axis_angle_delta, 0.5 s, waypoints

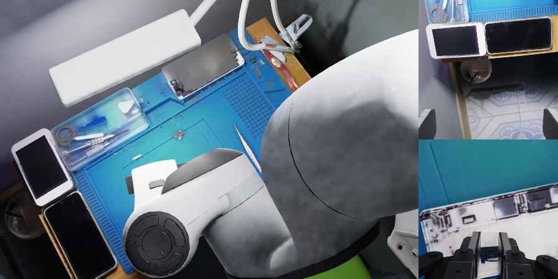R 218 94 29, 16 -6 -99, -22 -98 3, 15. L 328 308 314, -1 2 -100, -100 2 1, 85. Camera 142 64 859, 19 -10 -98, -45 -89 0

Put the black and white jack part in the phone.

right position: 0.0 0.3 0.8; rotation: 0.94 -0.24 -0.24 1.5; gripper: 3.0
left position: 0.0 0.0 0.0
